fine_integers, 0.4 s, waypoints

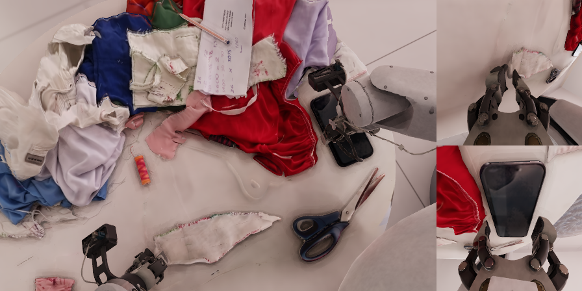R 290 -178 16, 0 0 -100, -13 -99 0, 93. L 255 280 45, 21 -48 -85, 2 -87 49, 8. Camera 193 185 1103, 18 -11 -98, -50 -86 0
29022,-17761,1617,31326,-2112,71,9285,25513,28044,4484,26134,1028,2741,809

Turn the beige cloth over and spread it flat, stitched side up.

28925,-17684,786,31355,-2147,12,9260,26318,31070,2417,26161,2099,1505,422
